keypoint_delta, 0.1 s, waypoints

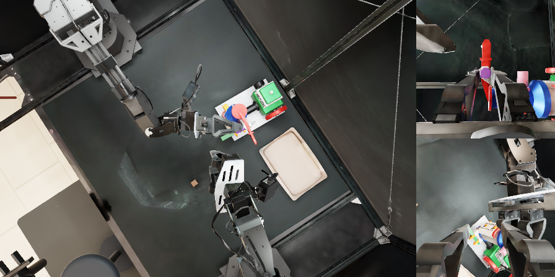R 11 771 -28, -27 79 55, 11 -54 84, 42. L 74 788 54, 100 0 3, 0 100 0, 15. Camera 1059, 0 100 4, 100 0 0

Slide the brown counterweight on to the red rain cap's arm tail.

R469554471510486533452472498 L500501501500483498500512498
